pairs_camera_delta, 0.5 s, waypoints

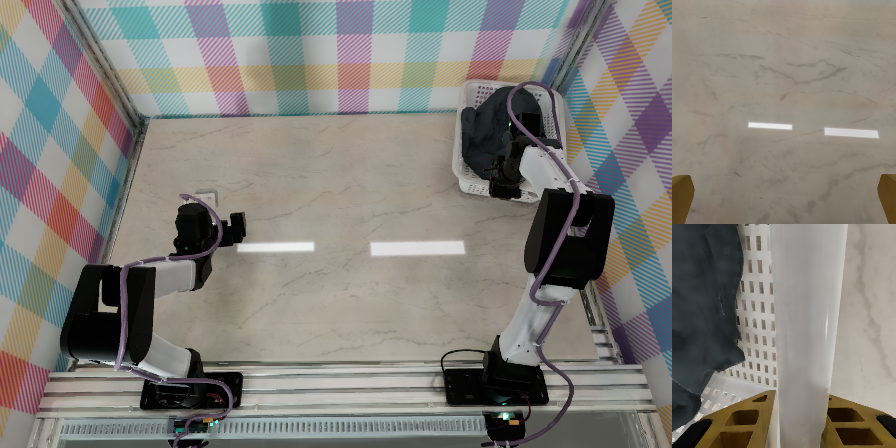R 386 -89 1067, 8 18 98, -16 97 -17, 12. L -284 -13 1052, -4 -42 90, 100 -8 1, 93. Camera 965, -2 -51 -86

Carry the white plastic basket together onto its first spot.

R: position x=-24 y=+22 z=-15 rotation rx=-1.5 ry=-15.0 rz=-25.5 grip=-12 | L: position x=+40 y=-19 z=-50 rotation rx=-13.4 ry=+6.0 rz=+0.6 grip=-12
